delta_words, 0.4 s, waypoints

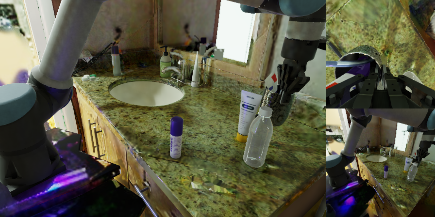R 339 226 538, 0 100 0, -7 0 -100, 5. Camera 374, 0 44 90, 100 -1 0

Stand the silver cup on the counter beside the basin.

R left 80 up 2 away 79 ccw 1 close 5
